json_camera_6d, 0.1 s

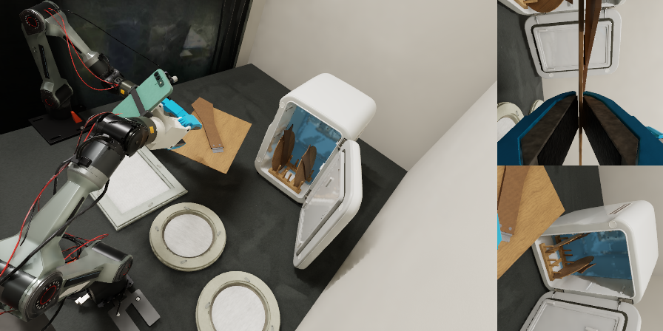R -164 -91 800, 23 -10 97, 72 -65 -24, 51. L -198 -133 964, 86 49 -14, 24 -62 -75, 3. Camera 863, 27 -67 -69
{"right": {"position": [-0.164, -0.091, 0.800], "rotation": [-0.652, -0.754, 0.079, 0.723, -0.650, -0.236], "gripper": 0.051}, "left": {"position": [-0.198, -0.133, 0.964], "rotation": [0.453, -0.613, 0.648, 0.235, -0.619, -0.750], "gripper": 0.003}}

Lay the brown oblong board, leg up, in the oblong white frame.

{"right": {"position": [-0.179, -0.102, 0.821], "rotation": [-0.506, -0.859, 0.080, 0.846, -0.512, -0.151], "gripper": 0.056}, "left": {"position": [-0.198, -0.133, 0.966], "rotation": [0.484, -0.729, 0.484, 0.145, -0.479, -0.866], "gripper": 0.000}}
